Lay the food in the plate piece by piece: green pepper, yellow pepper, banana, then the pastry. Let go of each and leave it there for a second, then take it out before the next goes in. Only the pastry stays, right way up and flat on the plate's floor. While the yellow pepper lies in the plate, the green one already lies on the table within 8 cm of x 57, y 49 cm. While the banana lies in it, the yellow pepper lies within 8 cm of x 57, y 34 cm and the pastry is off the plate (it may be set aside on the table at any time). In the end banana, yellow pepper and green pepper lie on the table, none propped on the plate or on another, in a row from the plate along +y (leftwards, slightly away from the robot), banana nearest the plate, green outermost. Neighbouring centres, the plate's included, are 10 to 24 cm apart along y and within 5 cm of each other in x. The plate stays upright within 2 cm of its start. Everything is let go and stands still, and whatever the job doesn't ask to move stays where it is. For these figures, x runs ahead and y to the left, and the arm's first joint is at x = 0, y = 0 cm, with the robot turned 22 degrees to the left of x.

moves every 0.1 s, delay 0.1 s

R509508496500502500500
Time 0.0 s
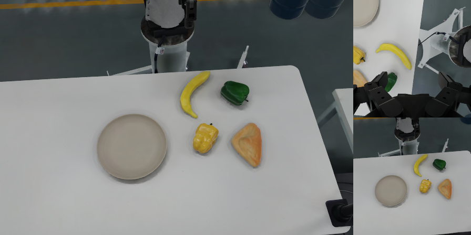C562 R510642405501600501482499598085e488558520

R518515491500505500500
R535530483500511500500
R549543478501516500500
R560555474502522500500
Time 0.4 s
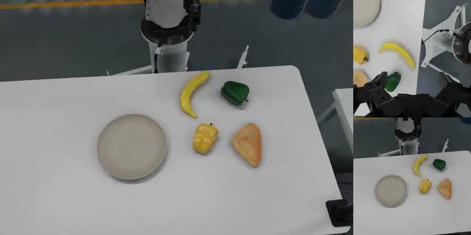C562 R517646400501600499490501599085e490556514

R566562471503526500500
R568564469503529500500
R569563466503531500500
R567564465503532500500
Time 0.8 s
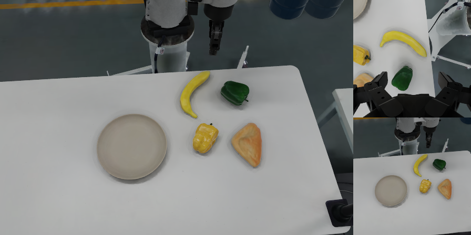C562 R533661394499600498513502599085e496551498

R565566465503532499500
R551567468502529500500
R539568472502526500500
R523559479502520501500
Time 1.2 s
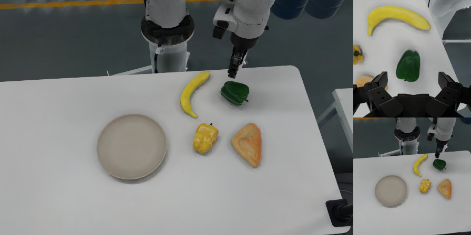C562 R552679386500600499542501591085e503551474

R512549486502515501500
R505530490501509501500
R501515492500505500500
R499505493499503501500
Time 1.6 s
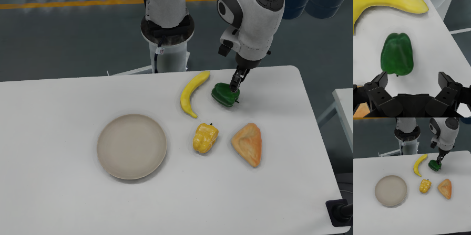C562 R557693383500600502555498584085e507555458

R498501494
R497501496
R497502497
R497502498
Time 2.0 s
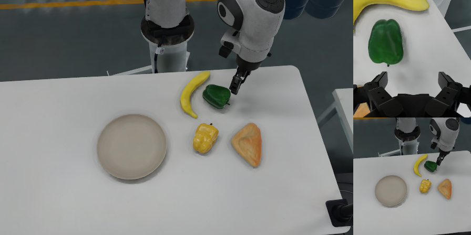C562 R557693382500600501556499583085e507555457

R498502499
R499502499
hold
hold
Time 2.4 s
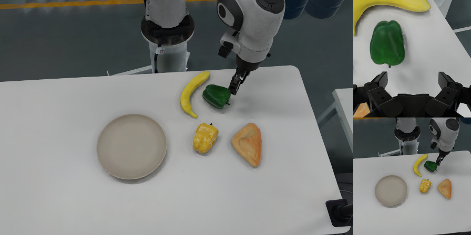C562 R556694382499600501556500583085e507555457

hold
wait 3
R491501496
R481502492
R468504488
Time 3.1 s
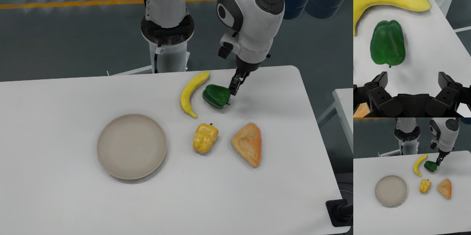C562 R555694381499600501557500582085e506555456

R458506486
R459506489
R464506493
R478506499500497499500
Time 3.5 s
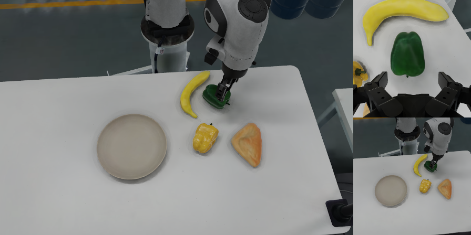C562 R543695375499600501558500581085e504556455

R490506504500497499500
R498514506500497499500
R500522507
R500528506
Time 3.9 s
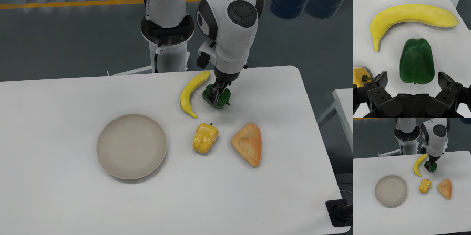C562 R541698375499600500557500582085e503557452

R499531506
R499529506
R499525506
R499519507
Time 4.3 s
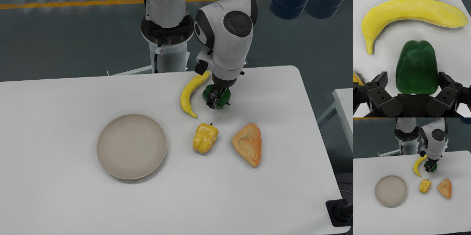C562 R540706375500600501556499583085e504559447

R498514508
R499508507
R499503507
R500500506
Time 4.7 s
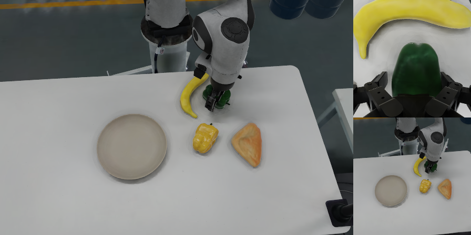C562 R540710376500600501556499583085e504561444

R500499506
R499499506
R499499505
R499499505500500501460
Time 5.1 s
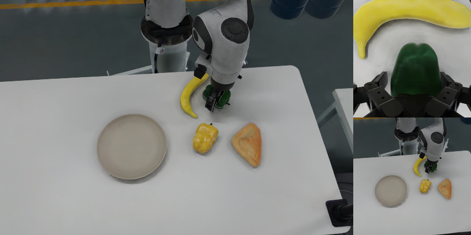C562 R540711376500600501556499583085e504561443

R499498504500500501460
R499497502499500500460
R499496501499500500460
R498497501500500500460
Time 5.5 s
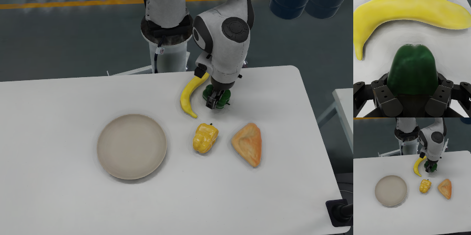C562 R540711377500600501556499583063e505561444

R498497501500500500460
R499498500500500500460
R500499500500500500460
hold
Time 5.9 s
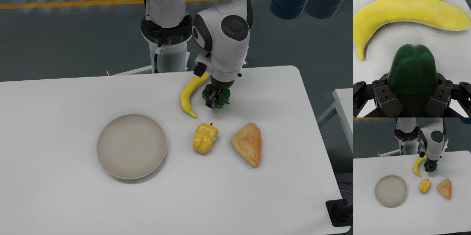C562 R540710377500600500556500583062e505560445

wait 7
R499488502
R498476504
R491459499
R484445494
R470446484501494499490
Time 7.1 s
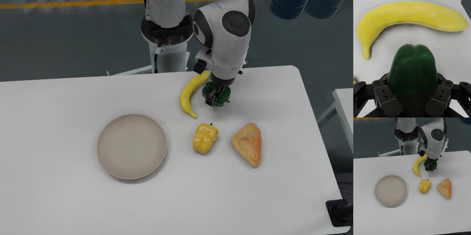C562 R539705377499600500557500582062e504558449

R459453476501488499490
R451468470501478499490
R447482467502471499490
R446493465502462499490
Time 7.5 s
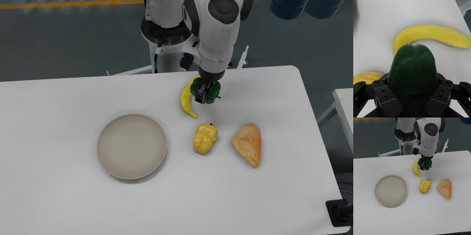C562 R524690369498600499542502591062e500554457

R447499463503457498490
R448502461503451498490
R449505459503448498490
R449506458503447498490
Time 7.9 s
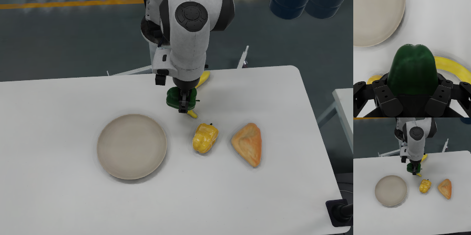C562 R508688361498600499504502600062e496555455

R448507457503446498490
R447508457502449499490
R446508456502452499490
R447513454502459499490
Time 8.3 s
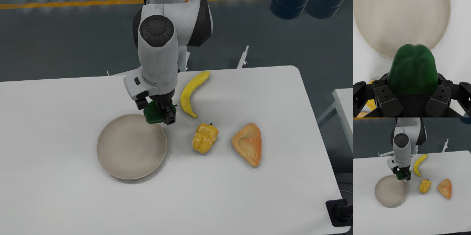C562 R491688351499600498454501589062e491558449

R447517452502464499490
R453526455502475499490
R459534459502483500490
R471540469502490500490
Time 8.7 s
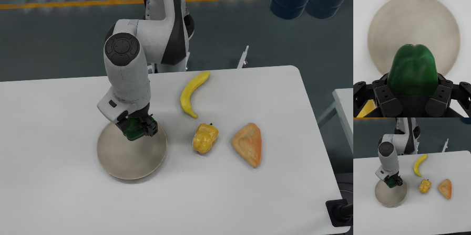C562 R475691341499600498429501570062e484563440

R481543476502493499490
R491540483502495499490
R495535486500496499490
R496528490
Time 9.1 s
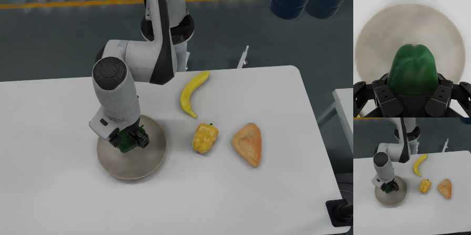C562 R470701337499600501425499566062e480570432

R496523494
R496516494
R496511494
R497508494
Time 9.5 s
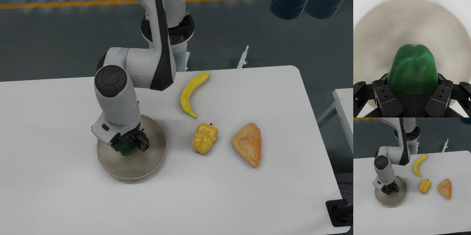C562 R470706337500600501425499566062e479573430

R497506494
R497506494
R497506494
R498505495
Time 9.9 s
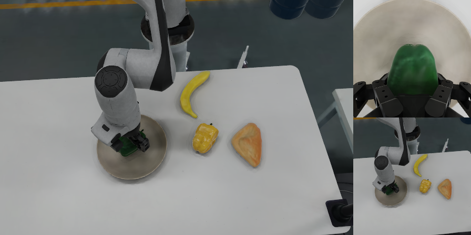C562 R469707336500600500424500565062e479573429

R498503496
R499501497
hold
hold
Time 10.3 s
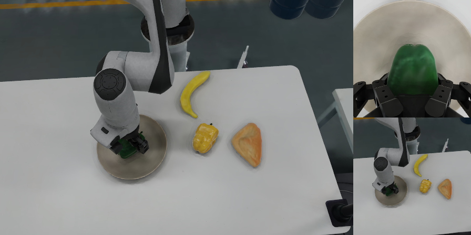C562 R469708335500600500423500564062e479574428

hold
R502499501
R502500502
R502500502
R502500502
R501500502
R501500502
R501500502
R500500502
R500500502501501500523
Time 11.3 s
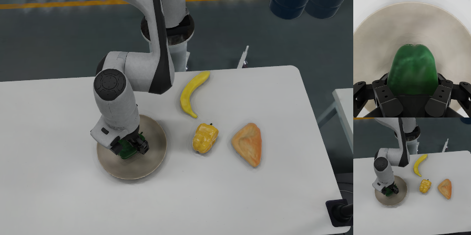C562 R469708335500600499423500564062e479574428

R500500502501501500523
R500500502501501500523
R500500502501501500516
R500499501500501500508
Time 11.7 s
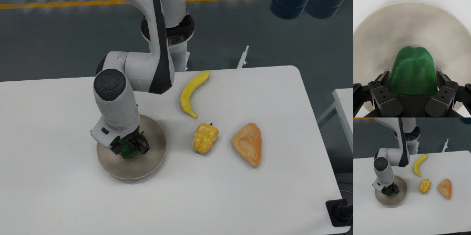C562 R469708335500600500423500564081e479574428

hold
hold
hold
hold
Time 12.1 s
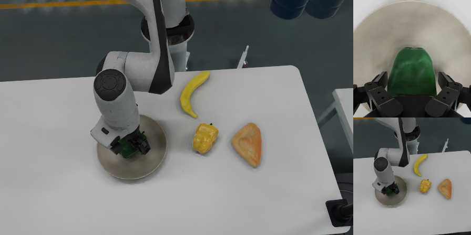C562 R469708335500600500423500564085e479574428

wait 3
R500490501
R500480501
R500467501
R501457502
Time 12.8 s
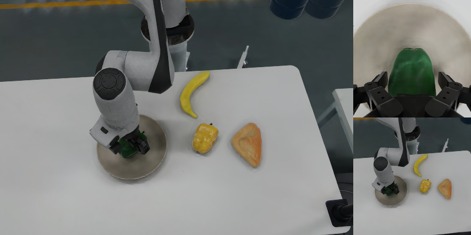C562 R469706335499600500424500565085e479573429

R502457502
R503462503
R504476504
R504488504
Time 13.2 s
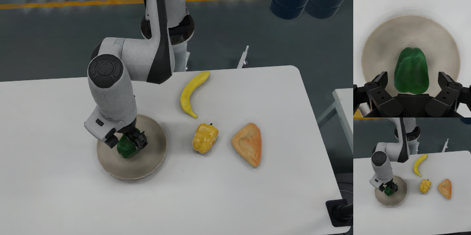C562 R468694334498600499424499565085e480569434

R505497504
R505501504
R505501503
R505500502
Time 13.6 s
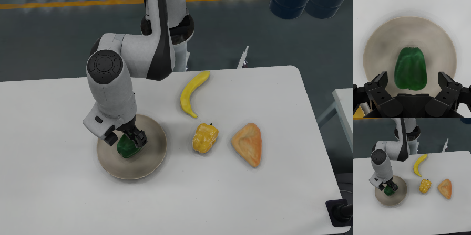C562 R468693335498600499424499565085e481568435

R504499501
R502499501
hold
hold
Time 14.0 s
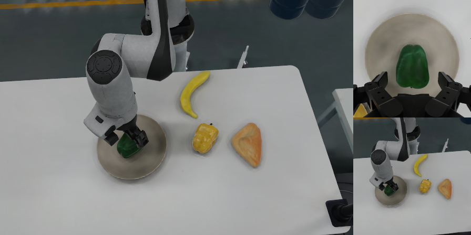C562 R469693335500600500424500565085e481568435

hold
hold
hold
hold
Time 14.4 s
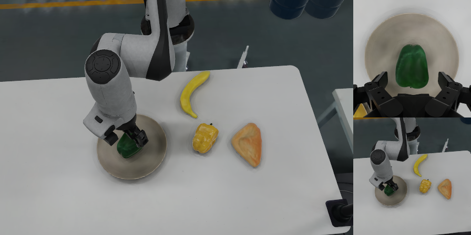C562 R469693335500600500424500565085e480568435

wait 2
R501511497
R501522494
R501531493
R501539492500501501500
R501539491
R499536491499502501500
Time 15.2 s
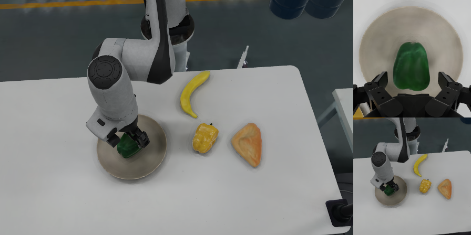C562 R470699336501600501424500565085e480569433

R498530492498502502500
R496524494498503503500
R496517493498502503500
R496512493498502503500
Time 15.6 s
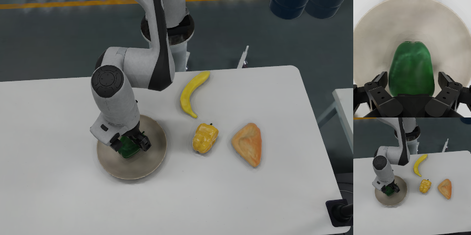C562 R470706337502600502424501565085e479572430

R497509492498502503500
R497507492498502503500
R497507493498502503500
R497507493498502503500
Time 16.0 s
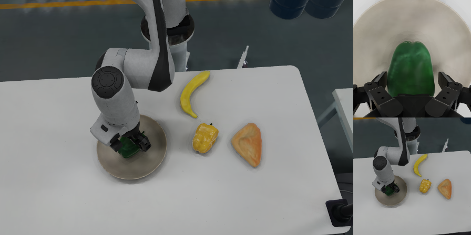C562 R470707337502600501425501566085e479573429

R497507494499501503460
R498506496499500502460
R498504496500500502460
R498501497500500501460
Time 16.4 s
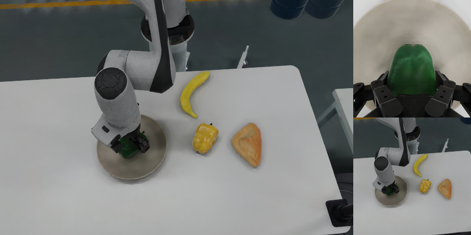C562 R470708336500600500425500566064e479574428

R498500497500500500460
R498500497500500500460
R498500497500500500460
R499500498500500500460
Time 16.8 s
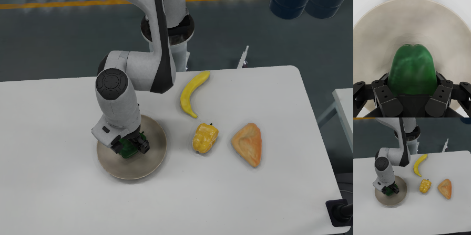C562 R469709336499600500425500567062e479574428

hold
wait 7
R501488503
R501476505
R510456503
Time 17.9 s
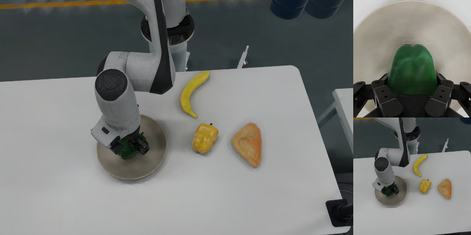C562 R469708335499600500425500567062e479574428

R519438500
R543436495
R564442491500502499490
R582461490500505499490
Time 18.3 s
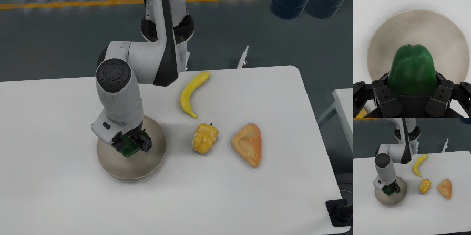C562 R476693332498600499425499566062e483569432

R591478490501507498490
R591491490501509498490
R588497488502510498490
R585499485501511499490
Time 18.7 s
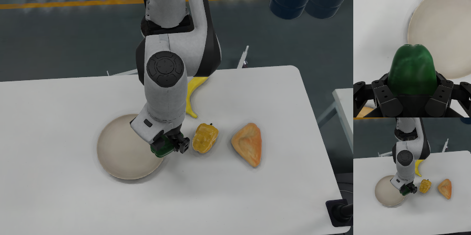C562 R505687328499600499430500572062e492569432

R584500482501512499490
R585501481501512499490
R584501480501512500490
R584500478501512500490
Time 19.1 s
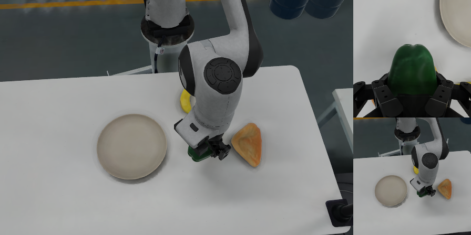C562 R531687324499600499439500579062e501573428

R584500477501511500490
R585500476501510500490
R585501475501509500490
R584508474501508500490
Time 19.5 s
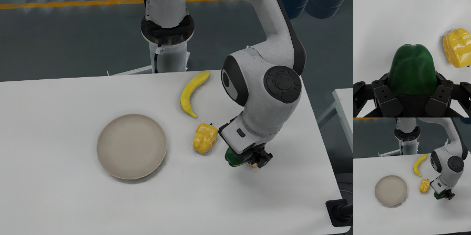C562 R554687320500600500447500585062e510581422

R582514472501506500490
R566530474500504500490
R551543476
R529547481
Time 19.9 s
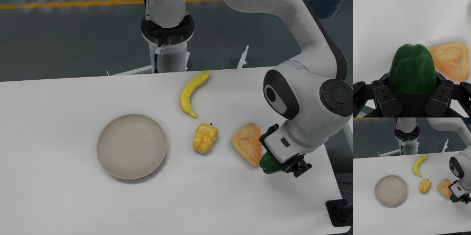C562 R579693315499600500452500588062e521597416

R514545485
R506534489
R504523491
R504514494
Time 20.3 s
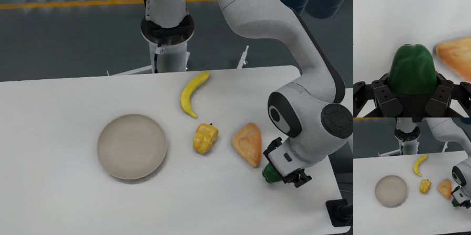C562 R581708313498600502453498588062e525608412

R504509496
R505503497
R505500497
R505499497
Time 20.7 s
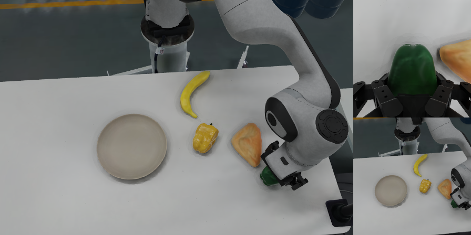C562 R581710313499600502453498588062e526611412

R505499498
R505499498499499499523
R505499498499499499523
R504499498499499500523
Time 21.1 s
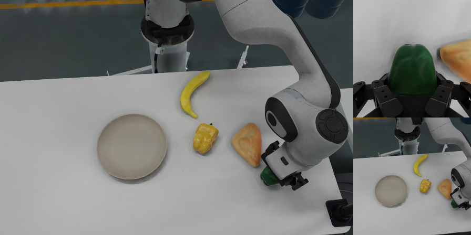C562 R581710312499600501453498588066e526611412

R503499498499499500516
R502499498499500500507
hold
hold
